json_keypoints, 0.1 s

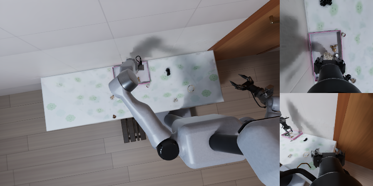R 288 -438 231, 71 33 -62, 40 -92 -3, 88. L 477 314 54, 0 1 -100, -100 8 0, 49. Camera 212 297 1284, 8 -2 -100, -17 -99 0
{"right": {"points": [202.3, -477.5, 304.7, 266.6, -388.3, 232.5, 309.4, -487.2, 229.0]}, "left": {"points": [476.9, 313.3, 173.5, 442.0, 317.0, 53.7, 511.0, 311.1, 53.4]}}

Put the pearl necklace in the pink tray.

{"left": {"points": [477.7, 312.1, 164.4, 445.7, 315.6, 44.4, 510.4, 309.7, 44.5]}}
